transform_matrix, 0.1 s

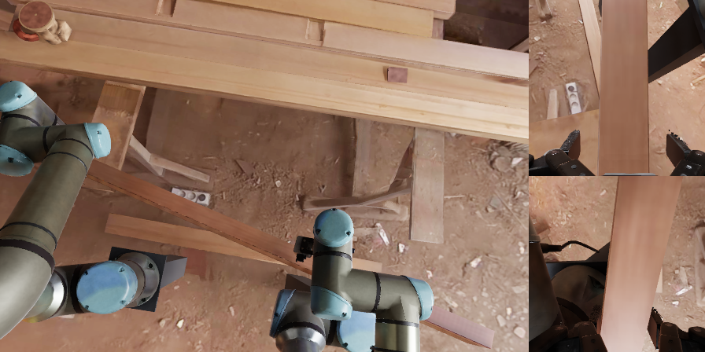R 120 -238 905, -27 -27 -92, 96 -14 -24, 49. L 290 475 826, -27 -23 -94, -95 25 21, 88. Camera 144 22 1863, 20 -4 -98, 16 -98 8
right matrix: 0.061 0.961 -0.271 0.120 0.953 -0.136 -0.270 -0.238 -0.296 -0.242 -0.924 0.905; gripper: 0.049
left matrix: -0.184 -0.946 -0.265 0.290 -0.941 0.248 -0.230 0.475 0.283 0.207 -0.936 0.826; gripper: 0.088

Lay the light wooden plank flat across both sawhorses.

right matrix: 0.062 0.961 -0.271 0.120 0.954 -0.137 -0.268 -0.238 -0.294 -0.242 -0.925 0.905; gripper: 0.007
left matrix: -0.196 -0.944 -0.266 0.286 -0.944 0.255 -0.209 0.458 0.265 0.210 -0.941 0.828
